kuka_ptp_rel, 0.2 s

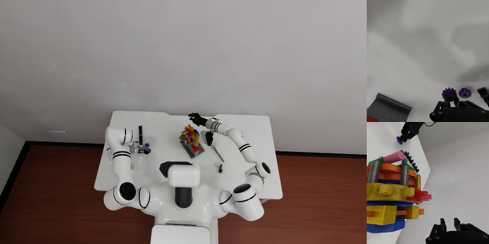R joints 38 99 74 68 93 -37 41, 526 -21 253, 55 73 -40, 32 26 91, 23. L joints -79 -86 71 -79 -108 -53 -46, 378 256 73, 37 -36 -85, 46 87 -17, 15. Camera -157 -18 1373, 50 3 -87, 4 -100 -2

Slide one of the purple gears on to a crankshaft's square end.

R: GRIP(23.2)
L: PTP_REL {A1 3.00, A2 1.07, A3 -3.47, A4 -2.41, A5 -3.76, A6 -3.88, A7 1.94}
L: GRIP(0.0)
